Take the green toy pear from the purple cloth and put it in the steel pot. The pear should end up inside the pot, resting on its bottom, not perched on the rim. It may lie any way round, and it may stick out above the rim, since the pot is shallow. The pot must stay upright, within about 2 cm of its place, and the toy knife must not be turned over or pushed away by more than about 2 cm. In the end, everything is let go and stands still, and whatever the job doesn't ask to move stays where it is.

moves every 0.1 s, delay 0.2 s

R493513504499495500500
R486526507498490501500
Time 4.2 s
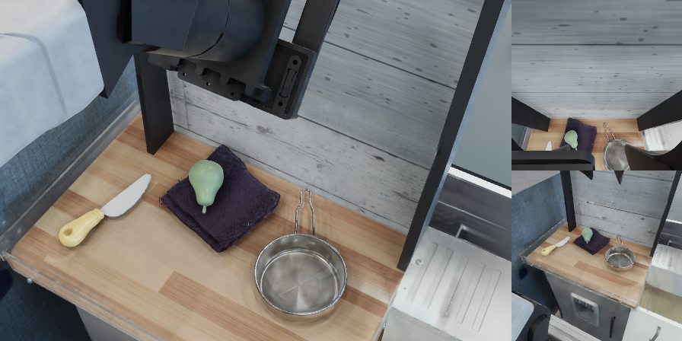C551 R500599351537565566587501451074

R488527506498491501500
R484535506496489501500
R483537509498488500500
R483536510498487500500
R482540510498486501500
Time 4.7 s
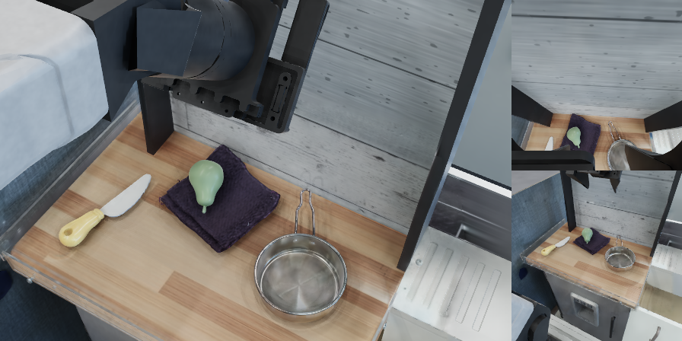C551 R497606353532566568590501457074

R483539512499486500500
R484538513499487500500
R484542512497487501500
R487540511497488501500
R489537509498489501500
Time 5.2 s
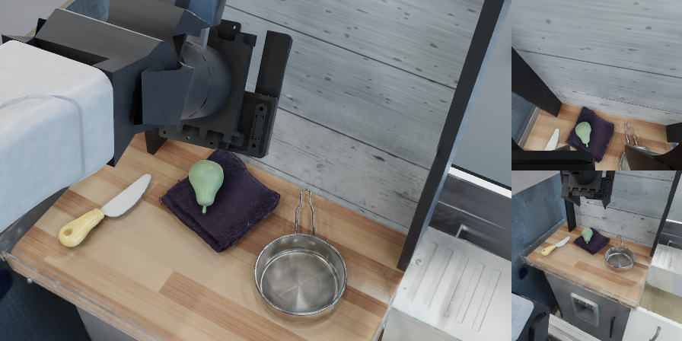C551 R490619356521568571596501471074

R490534507498490500500
R492529506498491500500
R493525505498491500500
R495523503498492501500
R495523501497493501500
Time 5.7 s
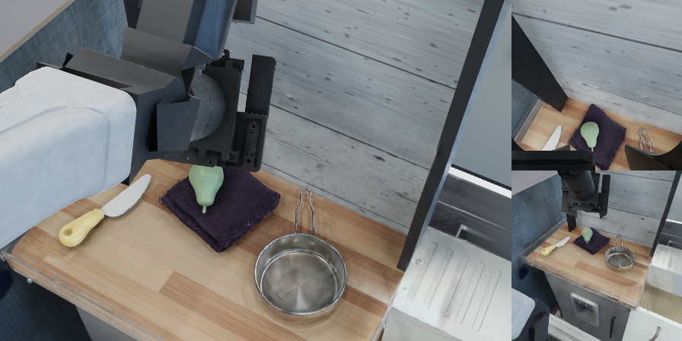C551 R488629359513569572598501482074

R495523499496493501500
R494523498496494501500
R494524497496494501500
R495522496496495502500
R496520496496496502500
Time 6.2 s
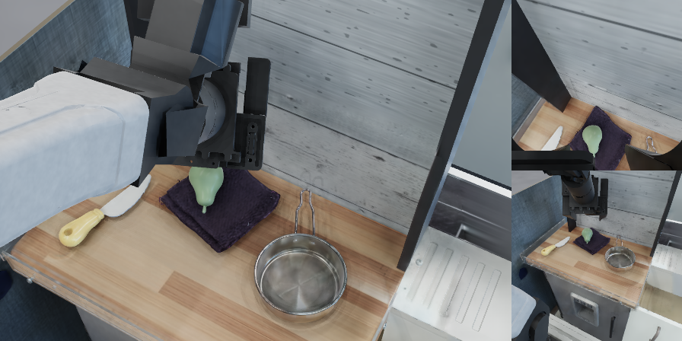C551 R487632361508568573599500489074

R496517496496497502500
R497515495497498501500
R497515494496498501500
R497515494496498501500
R497515494496499502500
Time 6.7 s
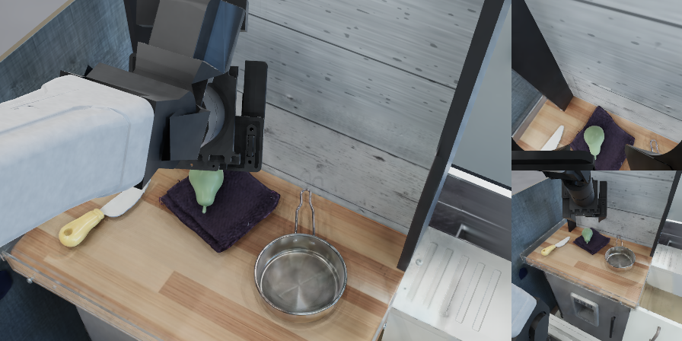C551 R486634362506568573600501492074

R497513494496499502500
R498509495
R500503498
hold
hold
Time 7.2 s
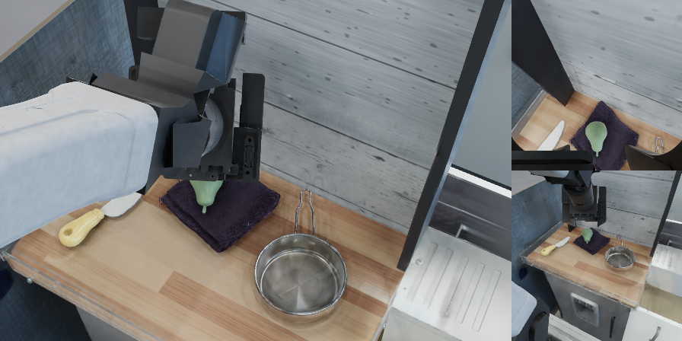C551 R485637361504571571600502493074

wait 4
R500511506
R500520512500499500500
R500524516
R499520517
R500510517504499498500
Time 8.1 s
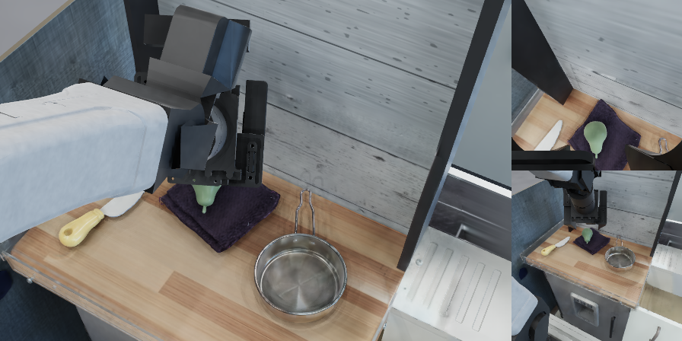C551 R486642361503573569600503493074

R500505517505499498500
R500504515505499498500
R500504512504499498500
R499505510504499498500
R499505509503498498500
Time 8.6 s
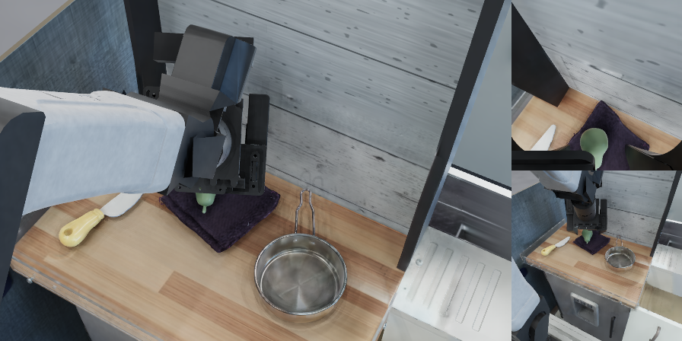C551 R486649364502573568600503494074

R499506509503498499500
R499505509503498499500
R498502508503499499500
R498499507503499499500
R498498506503499499500
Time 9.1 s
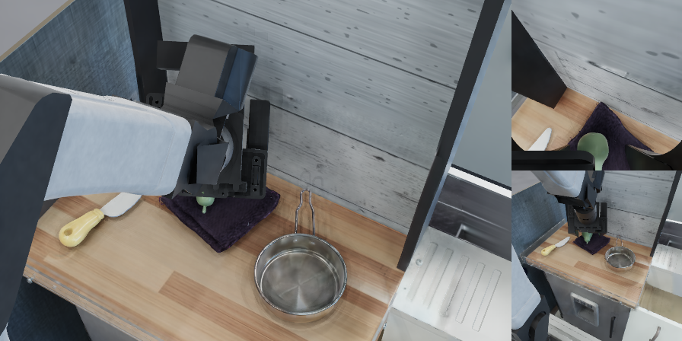C551 R486652366501573568600503495074

R498498506503499499500
R498498505503499499500
R497498504
R497499504
R498499503
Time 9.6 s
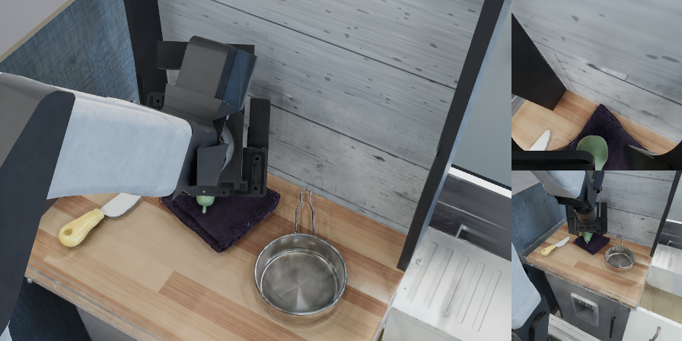C551 R486652367502572570600502495074

R500498502
hold
hold
hold
R500500499499500500492
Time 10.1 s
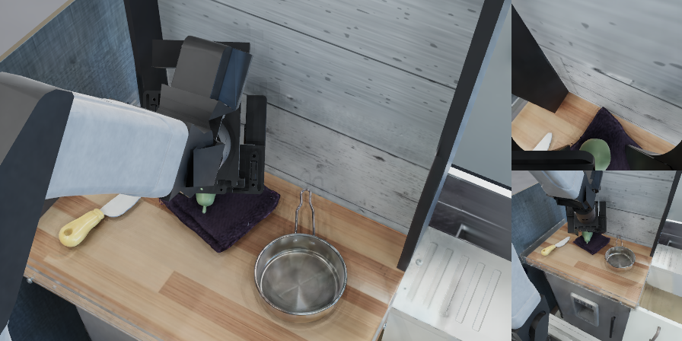C551 R486652368502571571600502496074

R500500499499500500492
R500500499499500500484
R500500499499500500484
R500500499499500500484
R500500499499500500484
R500500499500500500484
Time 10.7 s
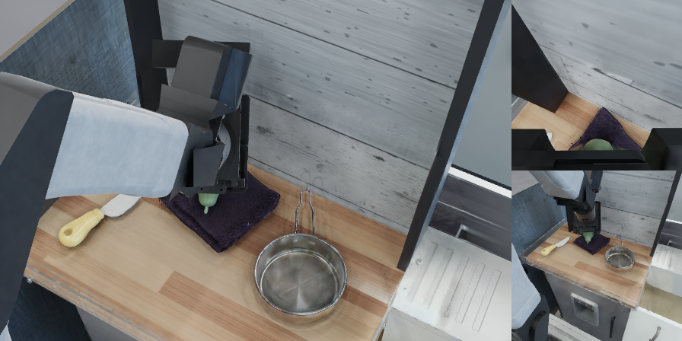C551 R486652368502571571600502496043

R500500500500500500484
R500500500500500500484
R500500500500500500492
R500500500500500500485
R501500500500500500492
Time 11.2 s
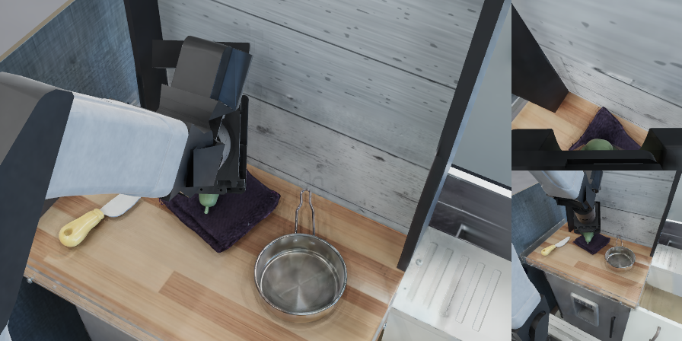C551 R486652367501571571600502496033

R500500500500500500492
R503486497500500500492
R506472494
R517461482
R528452474
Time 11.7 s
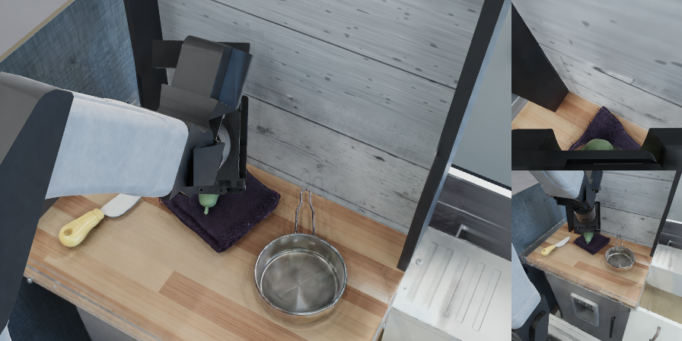C551 R486651367501572570600502496033

R535461468
R531475466
R523489467499496501490
R520496468499495501490
R520496472501495500490
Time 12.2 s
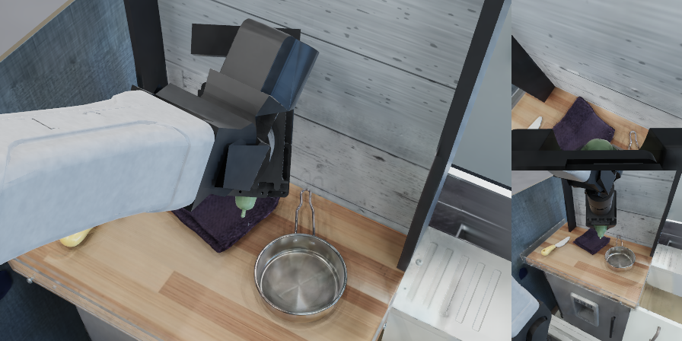C551 R498639356504571571600502492033

R519495477502495499490
R515495482503495498490
R511496486503495498490
R509497490503496498490
R507498491503497499490
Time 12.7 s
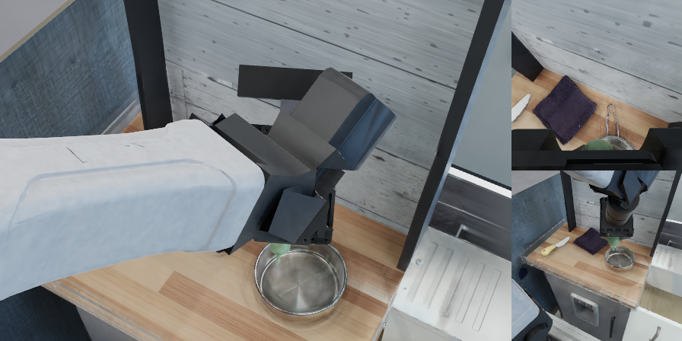C551 R506640344502573569600504493033

R506499493503498499490
R505500493502498499490
R504502494
R504503493
R504504492
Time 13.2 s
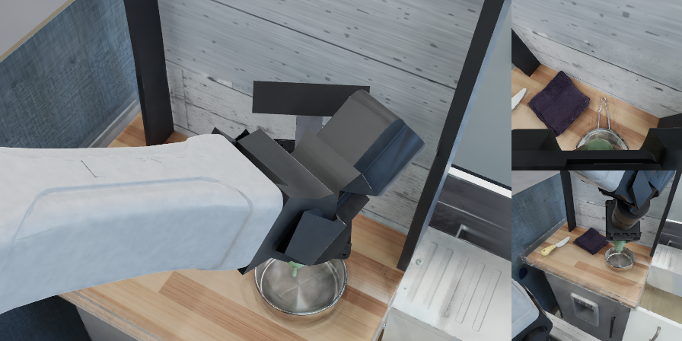C551 R509640341502571570600502495033

R502504494
R500504496
R498504498
R498504498
R498504498
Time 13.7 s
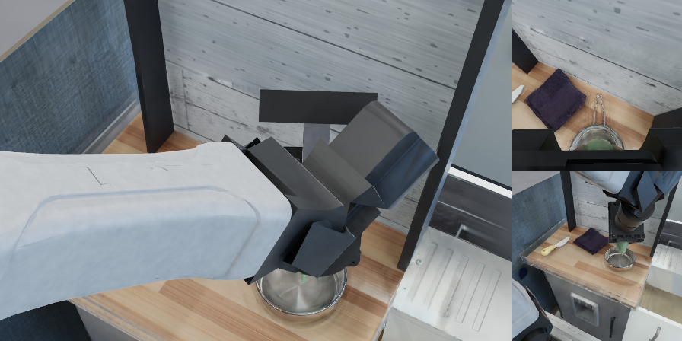C551 R511640339502571571600501496032

R498504498
R499504498
R500502499
hold
hold
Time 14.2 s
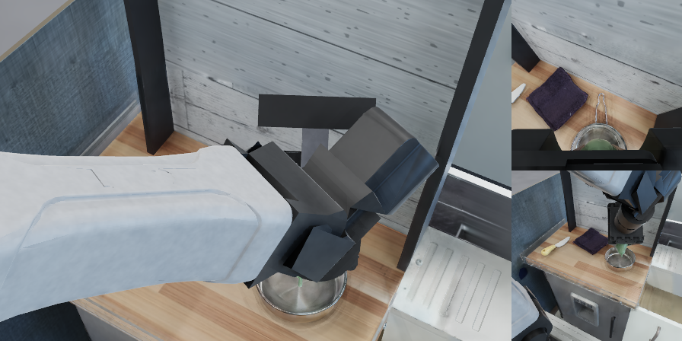C551 R510641339501571570600503496032

hold
R501510502
R502518503
R503524503
R504520505
R507511507503500497490
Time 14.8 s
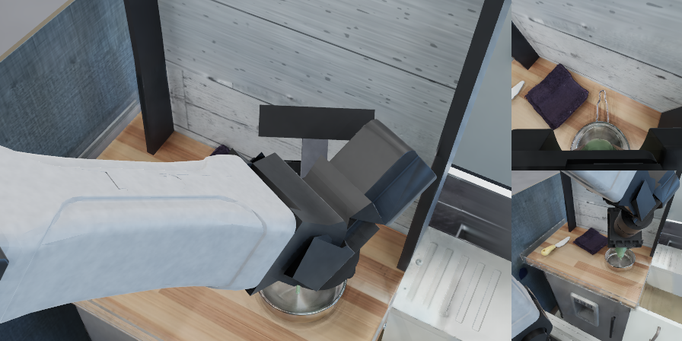C551 R509645338499572570600504496032

R509505508504500496490
R508504508503500496490
R506505506503500497490
R505506505502500497490
R504507505
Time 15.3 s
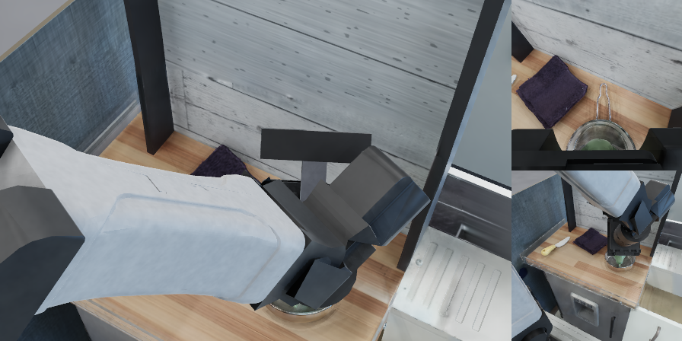C551 R510652339499572570600505497032

R505506505
R505503505502500498490
R505500505502500498490
R504498504
R504499503
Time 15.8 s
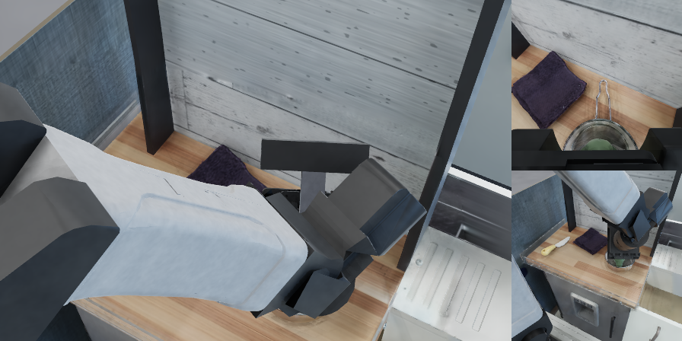C551 R510655339499572570600505497032

R503499503
R503499503
R502499502
hold
hold
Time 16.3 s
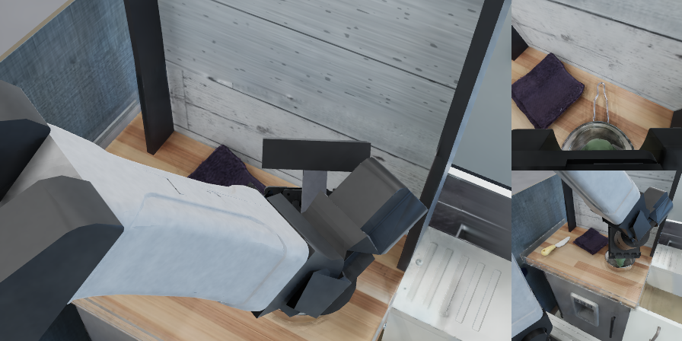C551 R511655340500571571600503497032

hold
hold
R500500500500500500519
R500500500500500500519
R500500500500500500515
